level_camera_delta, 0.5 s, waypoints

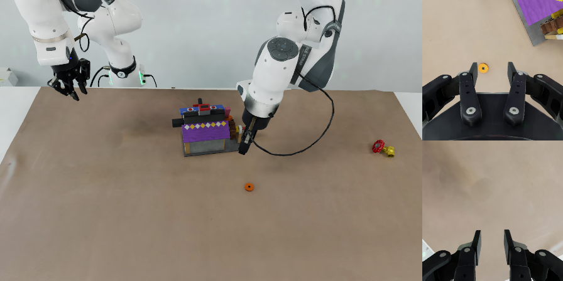R -390 601 626, -1 100 0, -50 -1 -87, 32. L 124 686 498, -12 99 -4, 36 8 93, 47. Camera 853, 2 80 60, 100 -3 0

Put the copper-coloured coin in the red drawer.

R500500500500500500499 L529619445503524485499
